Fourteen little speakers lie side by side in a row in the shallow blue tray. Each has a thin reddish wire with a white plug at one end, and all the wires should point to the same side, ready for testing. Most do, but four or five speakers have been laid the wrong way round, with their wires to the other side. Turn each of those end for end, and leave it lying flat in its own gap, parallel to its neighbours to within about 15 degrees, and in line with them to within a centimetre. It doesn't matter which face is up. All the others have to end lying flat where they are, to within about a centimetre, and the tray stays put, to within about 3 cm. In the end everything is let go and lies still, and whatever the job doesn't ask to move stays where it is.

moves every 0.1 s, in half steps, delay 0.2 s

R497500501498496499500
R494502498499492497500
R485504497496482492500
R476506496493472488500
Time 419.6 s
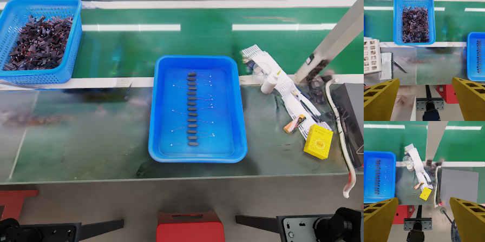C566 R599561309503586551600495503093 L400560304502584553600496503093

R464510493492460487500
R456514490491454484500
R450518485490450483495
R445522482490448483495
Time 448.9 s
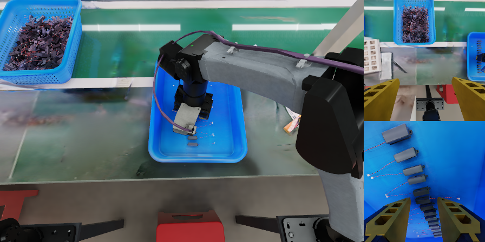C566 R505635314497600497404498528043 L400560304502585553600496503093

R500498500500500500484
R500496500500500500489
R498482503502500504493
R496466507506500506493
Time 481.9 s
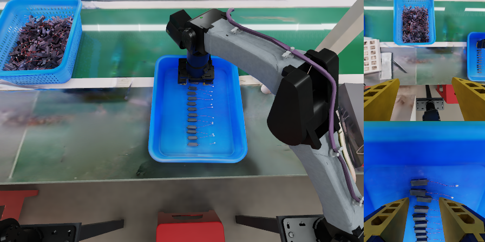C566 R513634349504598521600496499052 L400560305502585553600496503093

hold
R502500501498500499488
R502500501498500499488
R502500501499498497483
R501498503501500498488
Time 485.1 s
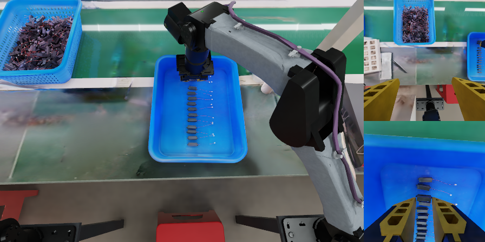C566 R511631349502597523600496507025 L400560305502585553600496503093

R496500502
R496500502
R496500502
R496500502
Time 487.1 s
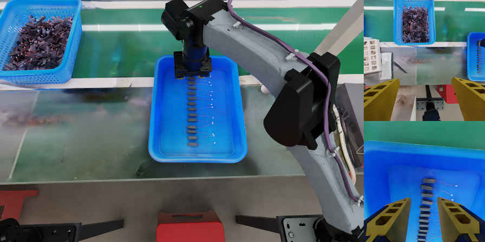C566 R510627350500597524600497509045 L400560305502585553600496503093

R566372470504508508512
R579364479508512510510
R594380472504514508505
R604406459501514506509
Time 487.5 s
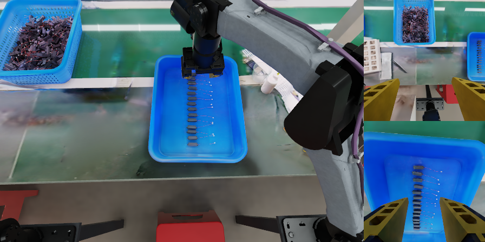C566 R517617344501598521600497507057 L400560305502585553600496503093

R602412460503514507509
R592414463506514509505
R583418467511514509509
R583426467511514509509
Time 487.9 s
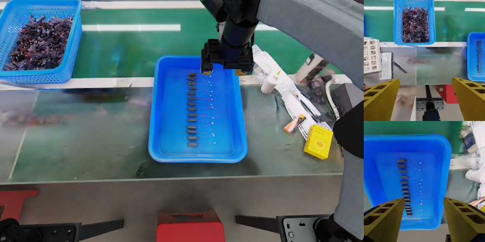C566 R532608338503598518600497499068 L400560305502585553600496503093

R583430469512514511505
R584432472514516512509
R585434470515518510509
R583436469515516510505
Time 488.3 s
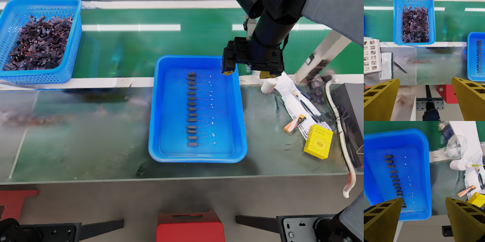C566 R545602331503599517600499491079 L400560305502585553600496503093

R557446480513510509500
R551452481513510509507
R548458482512510508507
R552462477510510507500
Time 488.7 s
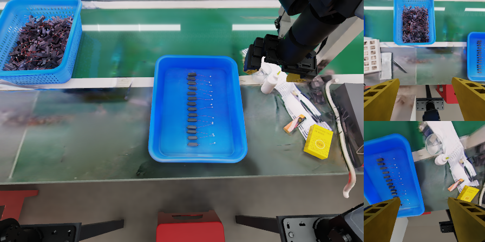C566 R557597327502598519598502482087 L400560305502585553600496503093

R546456482513510506500
R540458484513508506500
R533462483513506506500
R531466487511504505500
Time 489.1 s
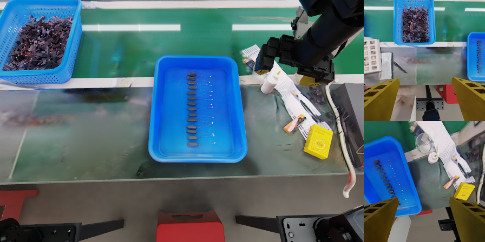C566 R564596324501598519597503476092 L400560305502585553600496503093

R527466489511504505500
R526464491513504506500
R521466490512502503500
R521466490512502503500
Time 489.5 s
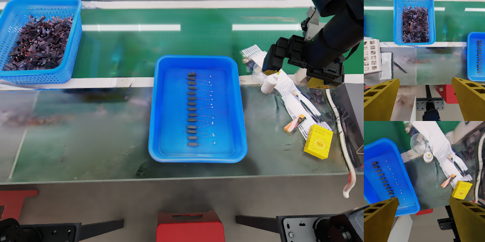C566 R567595322501598519596504473092 L400560305502585553600496503093

R521464490514502504500
R521468490512502503500
R517466492512502503500
R512468496512500503500
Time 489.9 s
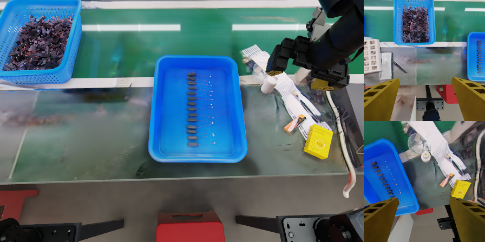C566 R570595321501598519596505471092 L400560305502585553600496503093

R509468497512500503500
R509470497512500503500
R509468497512500503500
R509472497511500502500
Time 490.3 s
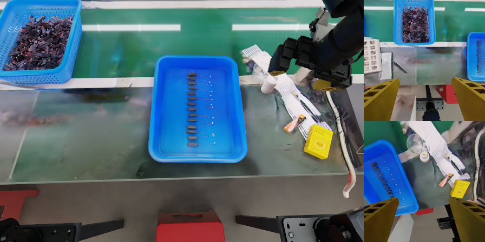C566 R570594321501598520596505471092 L400560305502585553600496503093

R506482499506500502500
R500496500
hold
hold
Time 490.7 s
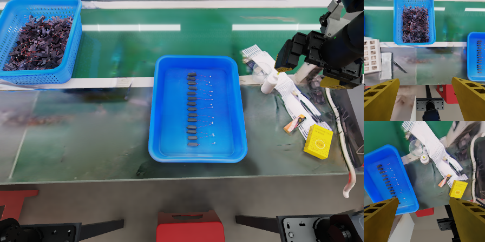C566 R571590320499597525595508471092 L400560305502585553600496503093

hold
hold
hold
hold
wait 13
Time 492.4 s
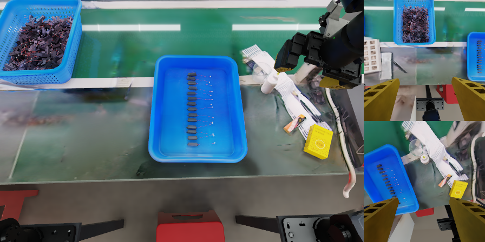C566 R571591320499597524595508471092 L400560305502585553600496503093

done
